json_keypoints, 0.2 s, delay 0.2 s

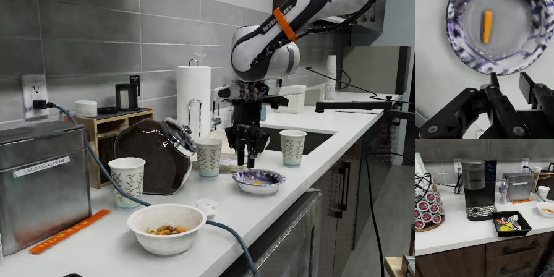R 453 -364 91, 0 2 -100, -79 61 1, 32. Camera 380 620 372, 17 -96 -21, -98 -18 0
{"arm": {"points": [453.9, -366.0, 211.1, 473.9, -380.1, 90.8, 433.0, -348.2, 91.5]}}

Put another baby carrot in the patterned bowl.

{"arm": {"points": [466.8, -306.2, 224.9, 488.0, -320.8, 104.8, 445.1, -291.7, 104.9]}}
